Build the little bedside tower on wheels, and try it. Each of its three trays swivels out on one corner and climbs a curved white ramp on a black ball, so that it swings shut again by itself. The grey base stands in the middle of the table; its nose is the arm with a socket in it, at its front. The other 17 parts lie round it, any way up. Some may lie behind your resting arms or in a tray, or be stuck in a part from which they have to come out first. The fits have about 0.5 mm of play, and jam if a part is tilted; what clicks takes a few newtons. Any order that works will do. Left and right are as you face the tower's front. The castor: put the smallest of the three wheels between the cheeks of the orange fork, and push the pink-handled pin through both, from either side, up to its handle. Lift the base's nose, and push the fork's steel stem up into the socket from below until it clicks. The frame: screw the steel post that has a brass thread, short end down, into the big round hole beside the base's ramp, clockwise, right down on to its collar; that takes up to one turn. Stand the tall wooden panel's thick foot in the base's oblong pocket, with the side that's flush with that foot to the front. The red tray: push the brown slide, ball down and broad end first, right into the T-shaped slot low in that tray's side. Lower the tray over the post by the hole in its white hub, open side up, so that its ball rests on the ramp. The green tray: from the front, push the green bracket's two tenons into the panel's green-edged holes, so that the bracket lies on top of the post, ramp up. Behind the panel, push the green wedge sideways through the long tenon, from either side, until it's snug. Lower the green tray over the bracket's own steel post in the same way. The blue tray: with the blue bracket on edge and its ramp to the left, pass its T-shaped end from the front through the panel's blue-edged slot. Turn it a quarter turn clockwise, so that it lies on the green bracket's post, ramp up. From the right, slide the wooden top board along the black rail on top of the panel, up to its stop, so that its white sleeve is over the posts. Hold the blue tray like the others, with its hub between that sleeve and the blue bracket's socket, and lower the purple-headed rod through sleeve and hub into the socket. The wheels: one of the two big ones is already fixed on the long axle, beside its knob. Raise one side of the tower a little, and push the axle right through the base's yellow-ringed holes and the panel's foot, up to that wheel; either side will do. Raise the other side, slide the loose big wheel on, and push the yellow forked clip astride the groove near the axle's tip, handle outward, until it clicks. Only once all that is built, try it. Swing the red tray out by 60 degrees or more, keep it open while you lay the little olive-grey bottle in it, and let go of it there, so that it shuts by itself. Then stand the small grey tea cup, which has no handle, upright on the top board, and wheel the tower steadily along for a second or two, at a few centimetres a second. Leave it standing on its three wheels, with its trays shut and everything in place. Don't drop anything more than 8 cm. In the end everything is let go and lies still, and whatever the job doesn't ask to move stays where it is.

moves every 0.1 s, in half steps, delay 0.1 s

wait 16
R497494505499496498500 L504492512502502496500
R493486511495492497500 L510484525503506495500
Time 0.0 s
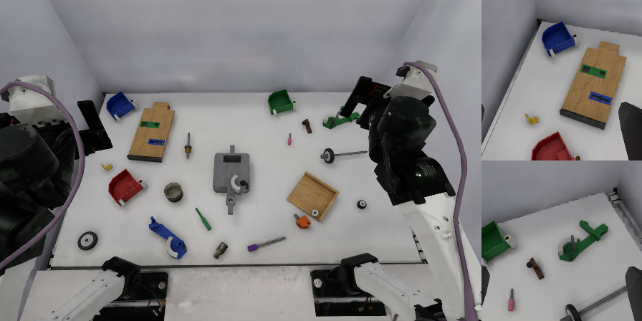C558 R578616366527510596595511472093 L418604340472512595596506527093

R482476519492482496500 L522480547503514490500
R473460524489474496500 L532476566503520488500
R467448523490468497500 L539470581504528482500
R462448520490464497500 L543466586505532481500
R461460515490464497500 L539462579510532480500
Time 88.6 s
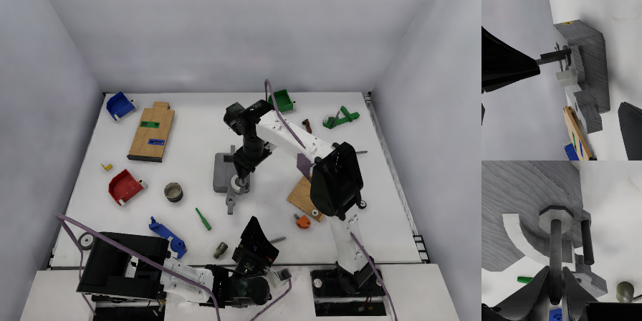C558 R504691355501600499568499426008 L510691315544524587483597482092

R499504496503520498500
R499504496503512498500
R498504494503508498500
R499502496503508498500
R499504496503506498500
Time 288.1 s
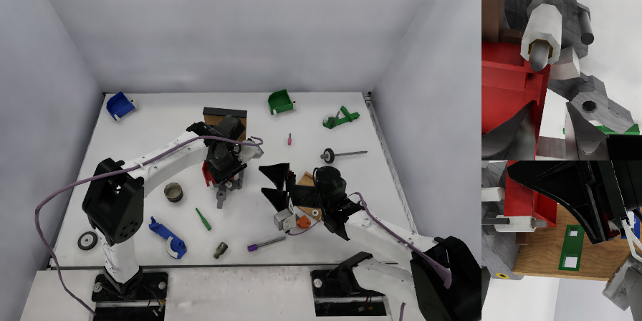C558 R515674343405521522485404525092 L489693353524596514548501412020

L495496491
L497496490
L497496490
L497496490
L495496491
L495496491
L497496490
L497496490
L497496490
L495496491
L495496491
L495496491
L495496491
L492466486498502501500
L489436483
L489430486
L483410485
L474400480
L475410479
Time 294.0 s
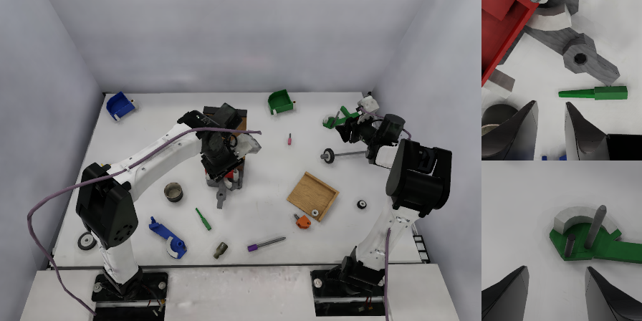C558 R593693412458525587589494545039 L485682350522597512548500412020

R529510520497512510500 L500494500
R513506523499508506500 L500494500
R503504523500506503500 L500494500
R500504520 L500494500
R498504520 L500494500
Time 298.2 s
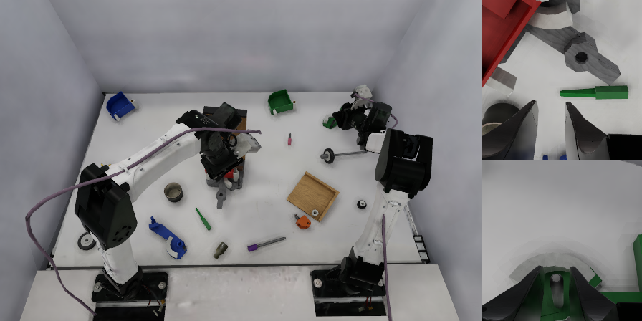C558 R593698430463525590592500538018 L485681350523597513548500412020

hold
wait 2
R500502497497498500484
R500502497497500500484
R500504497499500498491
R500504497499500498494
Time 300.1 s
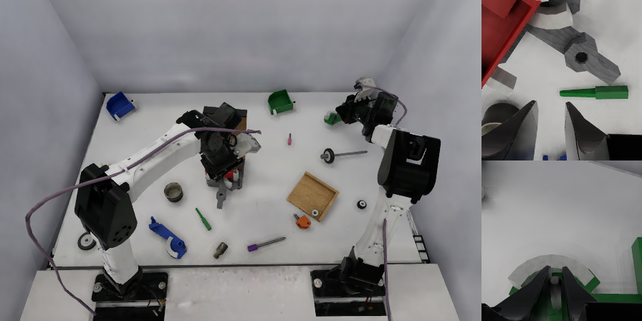C558 R592690428461529587591503540008 L485681350523597513548500412020

R504458505510502497494
R505462506510502497494
R509466508510504497494
R509468508510504497494
R509468508510504497494
R509468508510504497494
R509468508510504497494
R509468508510504497494
R506468508510504497494
R505470506510502497494
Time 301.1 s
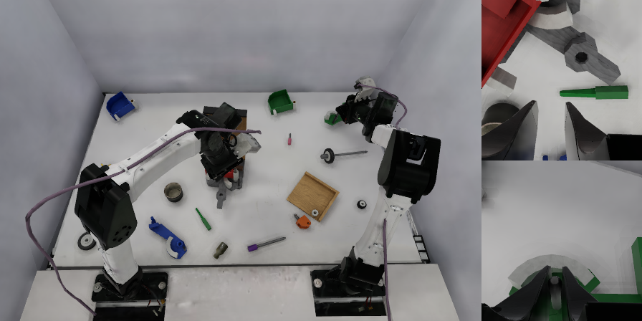C558 R592690429461529588592503540008 L485681350523597513548500412020

R502472506509502498494
R502474503507502499494
R502476503507500499494
R501476502506500498494
R501478502
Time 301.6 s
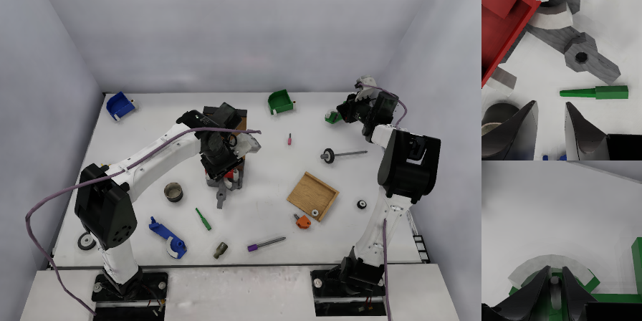C558 R593689429462528588592502539008 L485681350523597513548500412020

R498478501
R501478502
R501478502
R501478502
R498478501
R500478503
R500478503
R501478502
R501478502 L495490494499496498540
R501478502 L489482489499492496540
R501478502 L476462476498484491535
R501480502 L465442462498476484509
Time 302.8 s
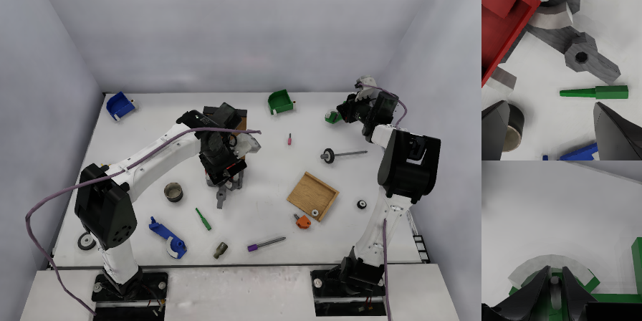C558 R593689429462527588592502539008 L485682350522597513548500412060

R500480503 L451416444497466477531
R498480501 L443402428495460471526
R498480501 L450416427491456469518
R501480502 L458438434487452467500
R501480502 L478470456484454467500
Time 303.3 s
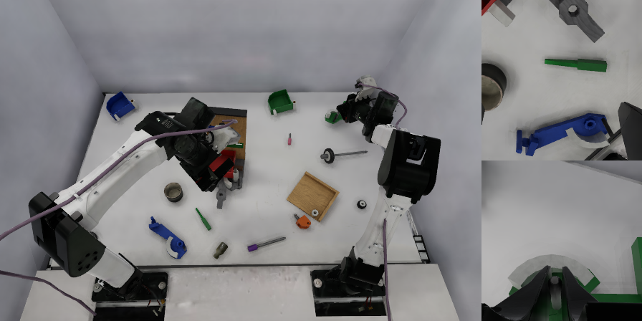C558 R593689429462527588592502539008 L476667343533592521564495423092

R501480502 L493492478482458468500
R500480503 L511504504488460466500
R498480501 L525506529494460464500
R501480502 L532506544499460460500
R501480502 L535504557502460458500
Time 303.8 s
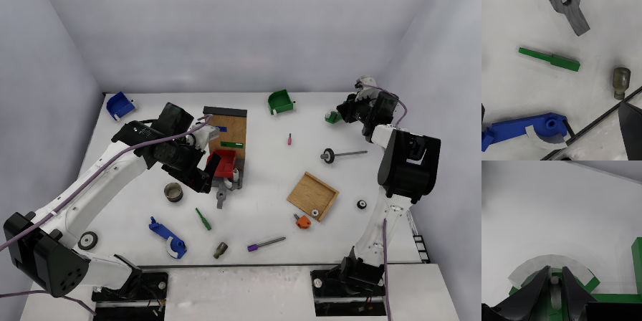C558 R593689429462527588592502539008 L472669340540589523579480442092

R501480502 L535502564504460453500
R501480502 L535498567506460452500
R501480502 L530494568507462451500
R501482502 L529490569507464451500
R498486501 L525486567509464450500
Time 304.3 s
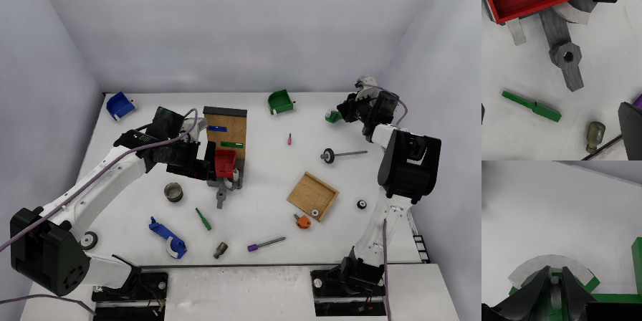C558 R593688429462527589592502539008 L474675350549581534586463464092

R498488501 L522482567509466450500
R500490500 L517482563509466450500
R501490502 L513476561509468447500
R501490502 L509474559509470447500
R501490502 L506472556511470446500
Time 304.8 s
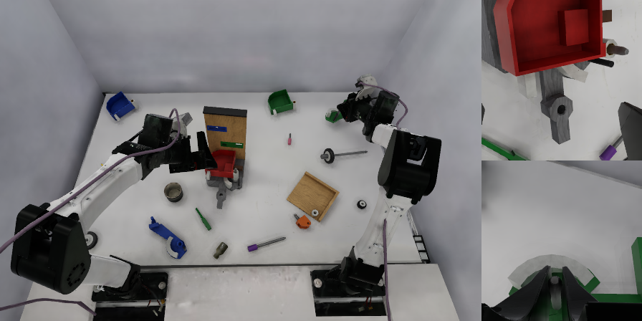C558 R593687429462527589592501539008 L474680360556569546581444483092

R501490502 L501466553513472446500
R500490500 L497464548513474446500
R498490501 L491460543512476444500
R498490501 L488452540515478445500
R500494500 L484452531515478445500
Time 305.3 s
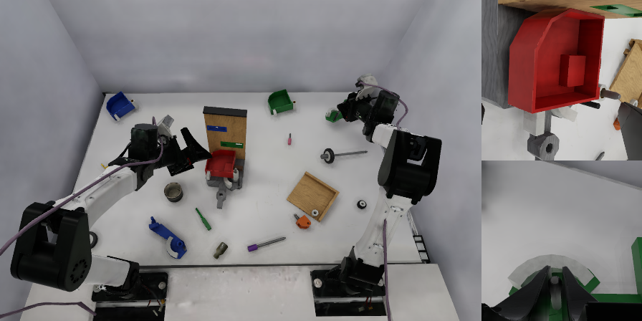C558 R593687429462526589592501539008 L470682367561553558566425499092

R501496502 L480450523515480445500
L477448513515484445500
L478442507518486448500
L484442505518492455500
L491442502519496462500
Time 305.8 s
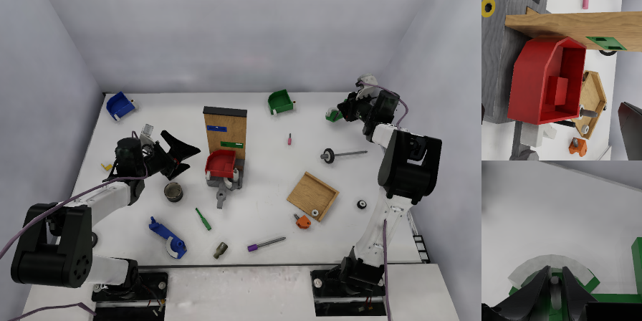C558 R593687429462526589592501539008 L464682369563536569543410507092

L494444499518498471500
L493452495516500475500
L491460492513500477500
L490462490513500477500
L490464490511500479500
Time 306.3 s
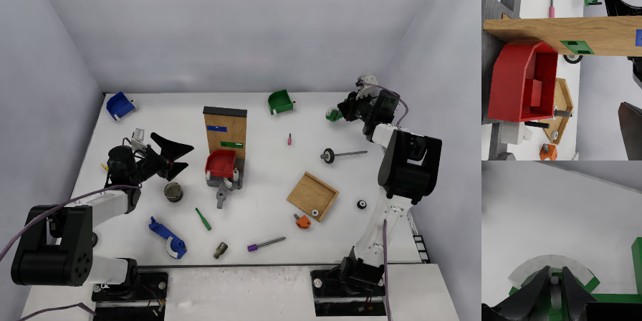C558 R593686430462526589592501539008 L461678368564523573529405505092

L495468494510502484500
L499470496511502489500
L503472498509504493500
L503480498508504494500
L503482498506504495500
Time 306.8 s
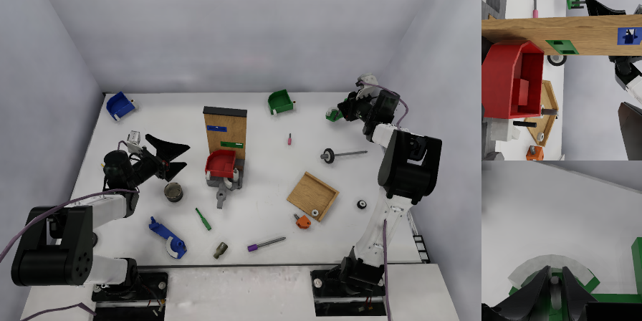C558 R593686430462526589592501539008 L460676367564518575523403503092

L502482499506502495500
L502484499505502496500
L502486499505502496500
L502486499505502496500
L502486499505502496500
L502486499505502496500
L502486499505502496500
L502486499505502496500
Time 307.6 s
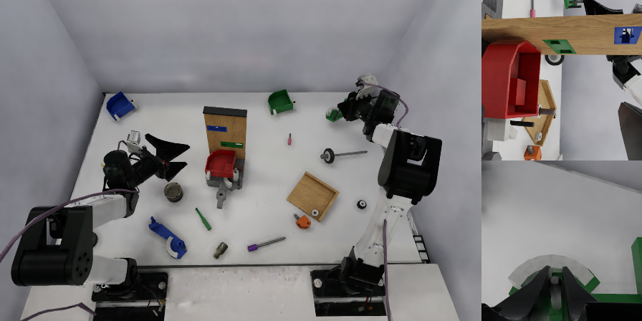C558 R593686430462526589592501539008 L460676367564517575522403503092

L502488499506502498500
L502490499
L500494497
hold
R488494494500498500494
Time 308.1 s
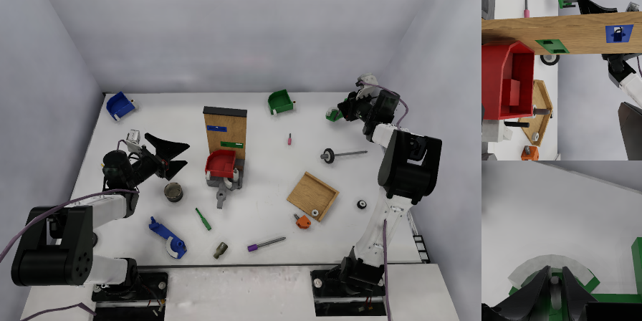C558 R593686430462526589592501539008 L460674367565515575521402501092

R476488489500494500494
R451478477498488501494
R427472466497482500494
R425488463493482501494
R418506450487478503494
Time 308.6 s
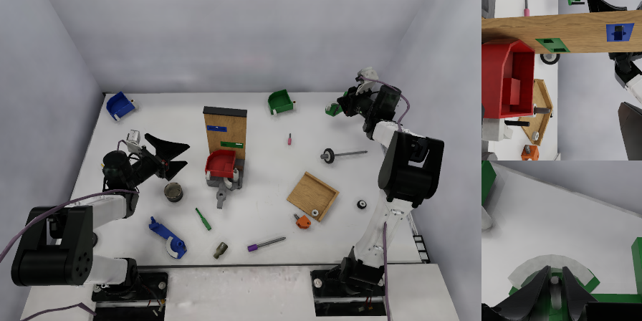C558 R590679430461522589591497541008 L460675367565515574521402501092

R418524445481478502494
R416536436477478503494
R430540443477482503494
R426534439480480503494
R426530436480478503494
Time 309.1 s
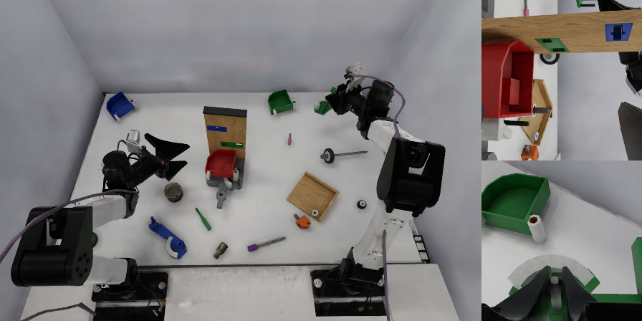C558 R575669423450521584585494552008 L460674367565514574521402500092

R422532427478476502494
R432534436478480502494
R431534432478478502494
R431538429478478502494
R427540420476476501494
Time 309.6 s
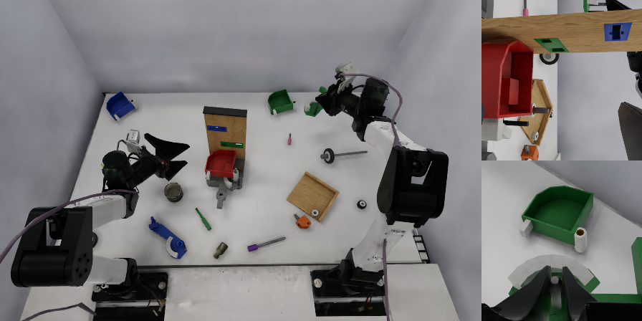C558 R565664416442521579579493560008 L460674367565514574521402500092

R437544430476480501494
R437540427477478500494
R438542422477478500494
R433546412476476501494
R442550423476480501494
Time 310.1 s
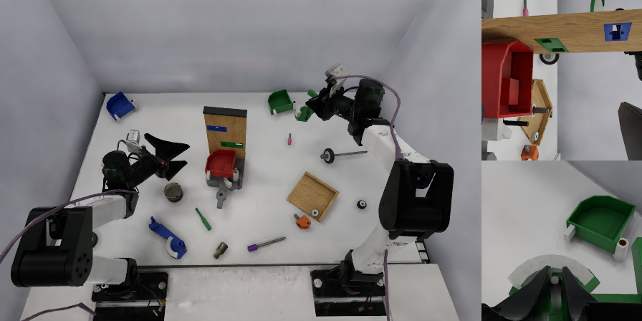C558 R553659405433522571571492570008 L460674367565514574521402500092

R442546421477478500494
R444548419477478500494
R440550407474476500494
R448552418474478500494
R450550417476478499494
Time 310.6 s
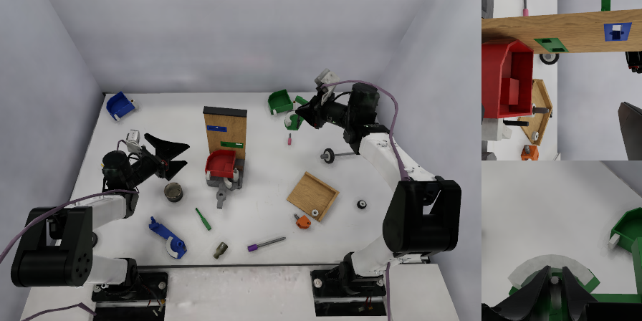C558 R542655393425523562562492578008 L460674367565514574521402500092

R453554415476476499494
R449560403473474498494
R456560415473478498494
R458556411473476498494
R459558410473476498494
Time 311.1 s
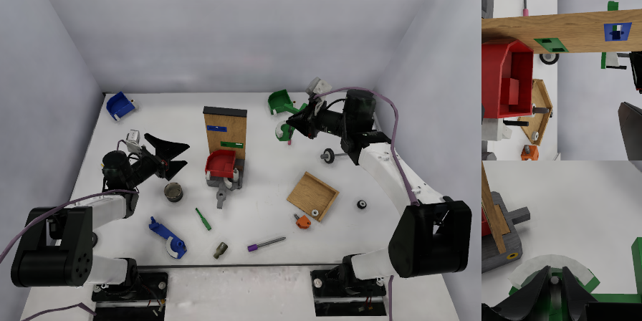C558 R534652381418523553552490585008 L460674367565514574521402500092

R455560398472474497494
R463562412472478497494
R464562409473476498494
R465566408473476498494
R462572397472472497494
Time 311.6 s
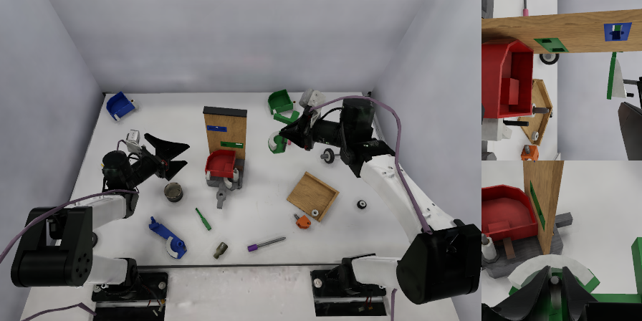C558 R528650367413523543542490590008 L460674367565514574521402500092

R469566415472476497494
R459566423473476495494
R447574430473476495494
R443584431472476494494
R432586446475478494494
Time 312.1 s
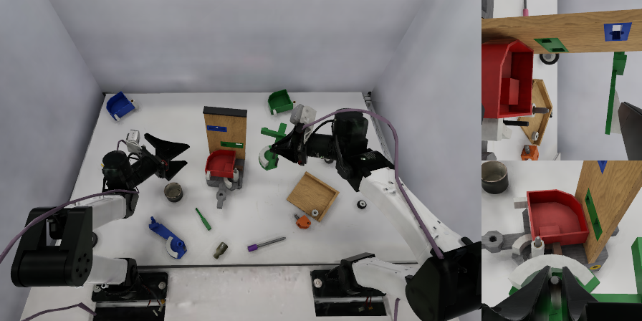C558 R521650355408523532530490595008 L460674367565514574521402500092

R428580467479484496494
R421576481482486496494
R422584488479490496494
R434588494478496495494
R445584495478498495494
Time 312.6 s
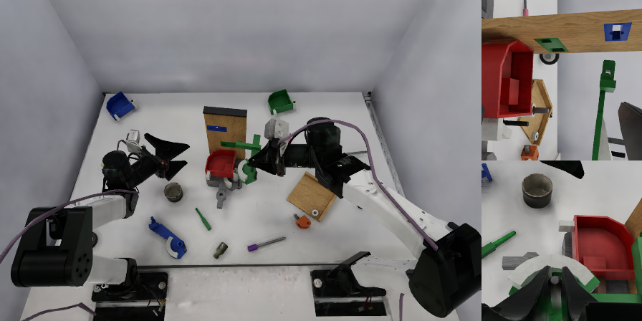C558 R504655346404522516514490599008 L460674367565514574521402500092

R455576495479500493494
R462574497479500493494
R469574496479502493494
R478572497481502492494
R484572502480502490494
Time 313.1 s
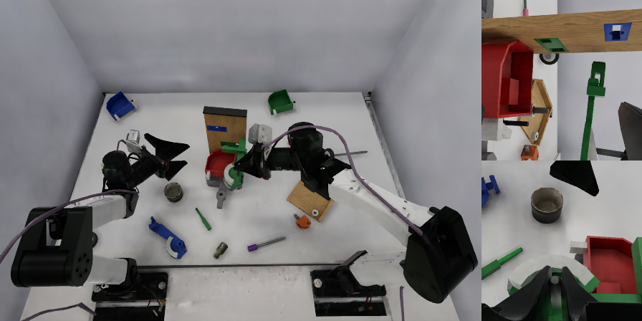C558 R496658345403521513511491599008 L460674367565514574521402500092

R489576506480502490494
R490578510479502489494
R490576510479502489494
R490572510480500490494
R492564506481502492494
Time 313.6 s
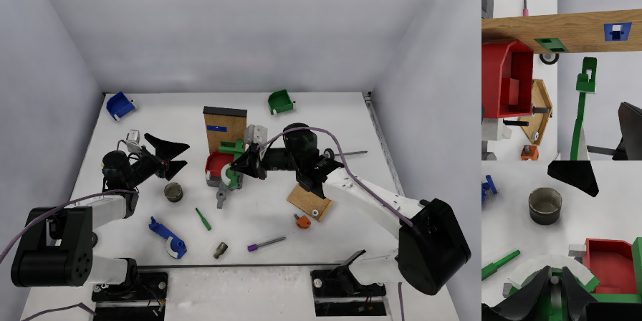C558 R494660347403521512511491599008 L460674367565514574521402500092

R495558504481500492494
R497552500484500492494
R497552500483500491494
R497552500483500491494
R497552500483500491494
R497552500483500491494
R497552500483500491494
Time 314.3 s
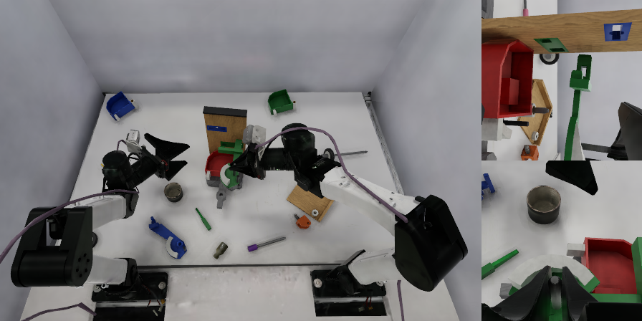C558 R493662348403521512511492599008 L460674367565514574521402500092

R499546498484500492494
R501532494488500494494
R502518493490500497494
R502512493493500498494
R502512493493500498494
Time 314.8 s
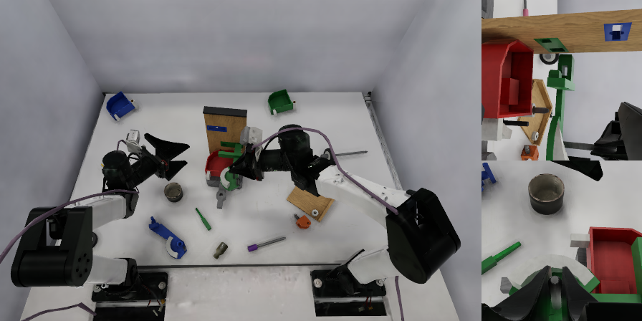C558 R493666348404524511511496599008 L460674367565514574521402500092

R502512493493500498494
R502512493
R502512493
R502512493
R502512493
R502512493
R502512493
R502512493
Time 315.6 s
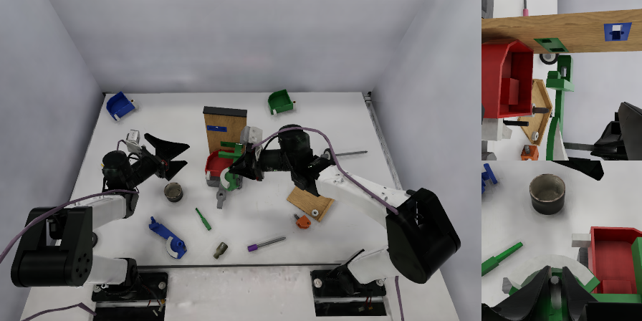C558 R493666348404524511511498599008 L460674367565514574521402500092

R503512495
R503510495
R502510496
R502508496
R502508496
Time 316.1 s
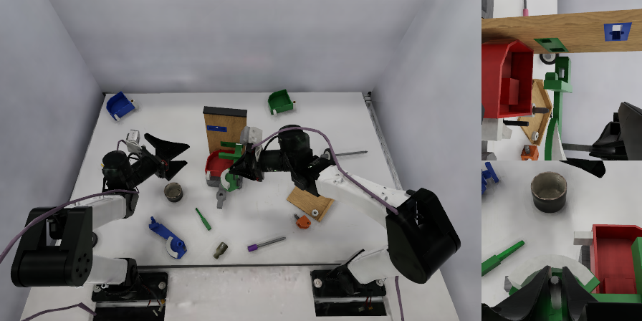C558 R493667348404525511511499599008 L460674367565514574521402500092

R502508496
R502510499
R500512503
R501514507497498500494
R500516510
R501508507
R500502503
hold
R501502504
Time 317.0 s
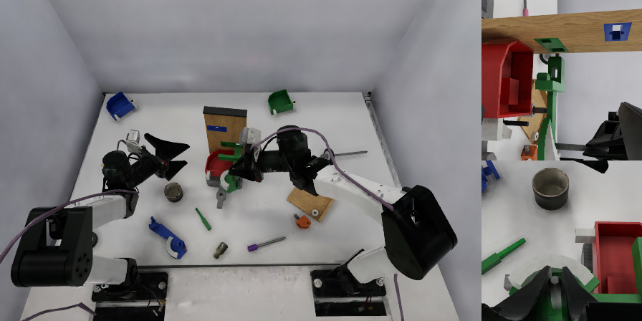C558 R492669348404526510510500599008 L460674367565514574521402500092

hold
R501502504
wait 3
R502502503
R502502503
hold
hold
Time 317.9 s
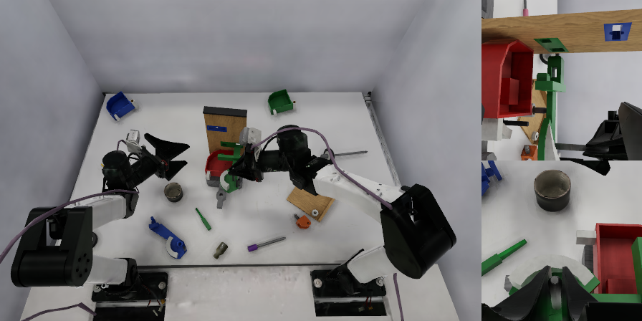C558 R492669348403525509509500600008 L460674367565514574521402500092

R502500509498502501494
R504500515
R504500515
R503500513
R503500510499506498494
R503500510498506497494
R503500510498506497494
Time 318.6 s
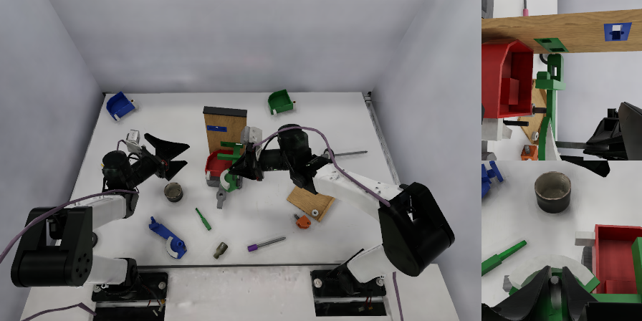C558 R493669349403523507507500600008 L460674367565514574521402500092

R503500510498506497494
R503500510498506497494
R503500510498506497494
R503500510499506498494
R502500509
R502500506
R501500504
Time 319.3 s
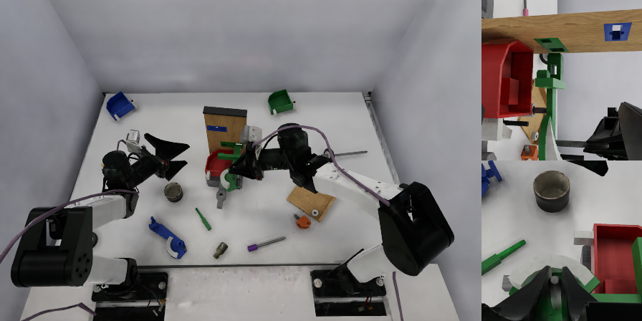C558 R493669349403524508508501600008 L460674367565514574521402500092

R501500504
R501500504
R501500504
R501500504
R501500504
R501500504
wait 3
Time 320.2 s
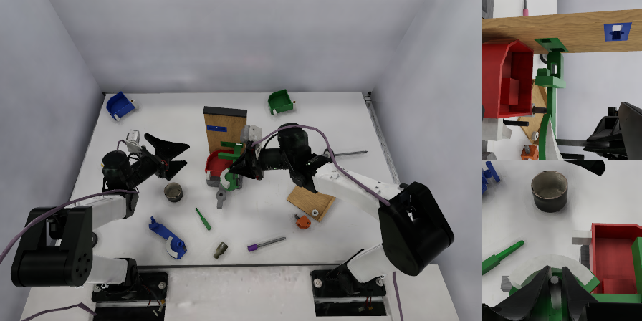C558 R493669350403524509509501600008 L460674367565514574521402500092

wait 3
R501500502
R502498503
R502498503
R502498503
hold
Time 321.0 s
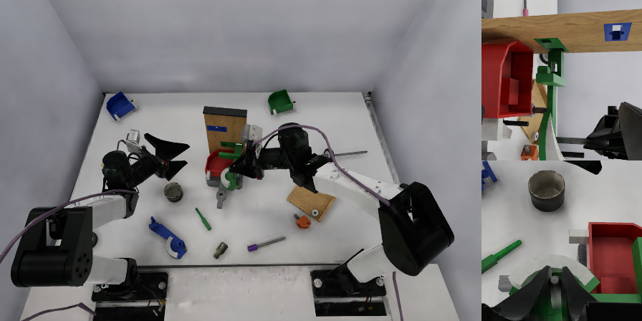C558 R493669350403524510510501599008 L460674367565514574521402500092

hold
hold
hold
hold
hold
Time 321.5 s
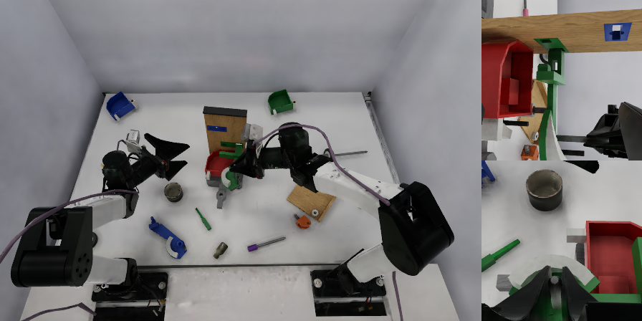C558 R493669351404524510511501599008 L460674367565514574521402500092

hold
hold
hold
hold
hold
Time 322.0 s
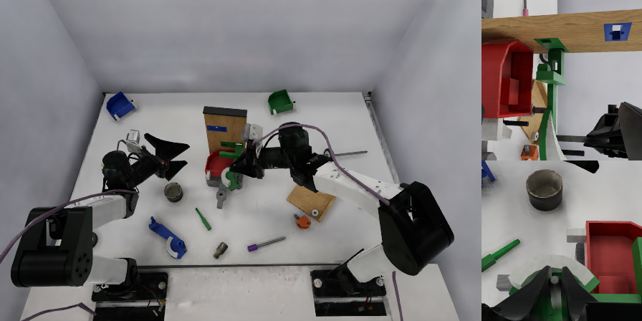C558 R493669351404525510511501599008 L460674367565514574521402500092

hold
hold
hold
hold
hold
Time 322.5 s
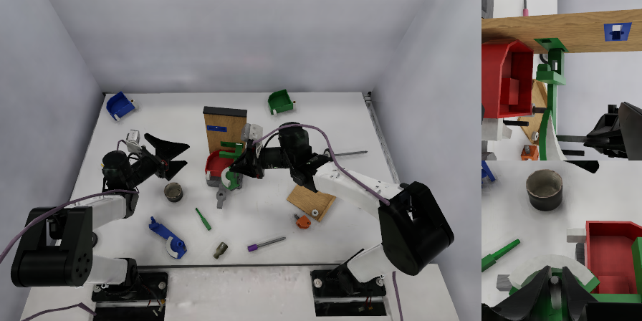C558 R493669351404525510511501599008 L460674367565514574521402500092

hold
hold
hold
R497498500502498499494
hold
hold
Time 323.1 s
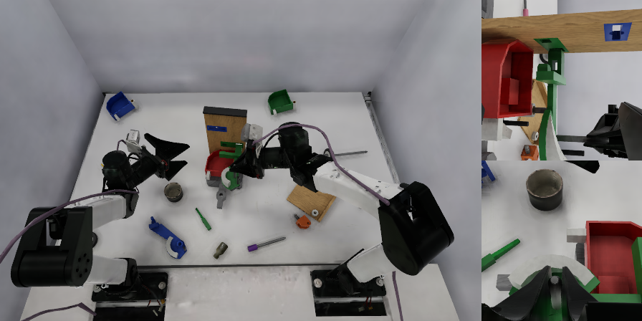C558 R493669351404525510511501599008 L460674367565514574521402500092

hold
hold
hold
hold
hold
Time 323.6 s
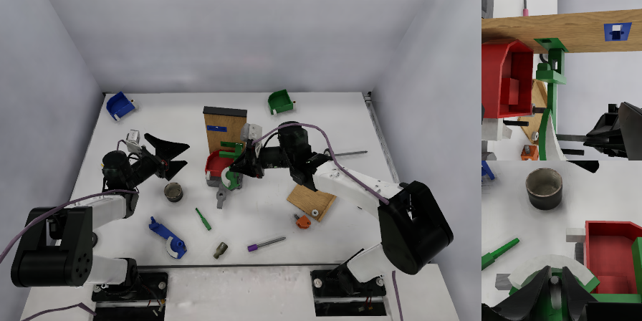C558 R493669351404525510510501599008 L460674367565514574521402500092

hold
hold
hold
hold
hold
